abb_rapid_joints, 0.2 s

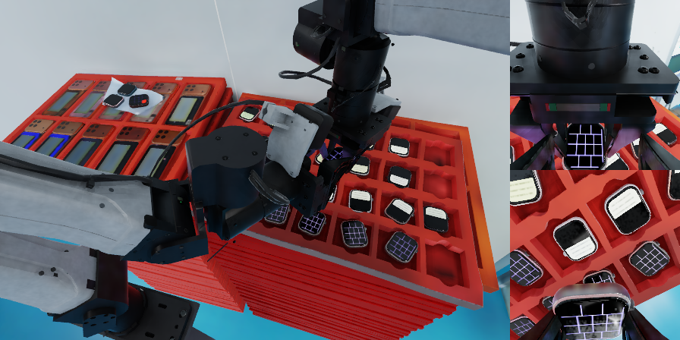R joints 47 133 125 -84 -6 81, 291 24 108, -9 4 -99, -56 -83 1, 40. L joints -56 75 19 42 -20 -8, 253 41 158, 80 -56 -23, -57 -82 5, 55. Camera -19 30 465, 57 27 -77, 27 -95 -14
T_ROB_R: MoveAbsJ [46.6,132.8,124.9,-84.1,-5.7,80.6], vmax, fine, tool0;
T_ROB_R: g_MoveTo 39.8;
T_ROB_L: MoveAbsJ [-55.7,75.2,19.2,42.1,-19.9,-7.9], vmax, fine, tool0;
T_ROB_L: g_MoveTo 55.5;

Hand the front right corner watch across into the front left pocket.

T_ROB_R: MoveAbsJ [46.5,133.1,125.3,-84.1,-5.0,80.3], vmax, fine, tool0;
T_ROB_R: g_MoveTo 29.4;
T_ROB_L: MoveAbsJ [-55.6,76.1,16.9,35.4,-20.2,-8.4], vmax, fine, tool0;
T_ROB_L: g_MoveTo 56.5;
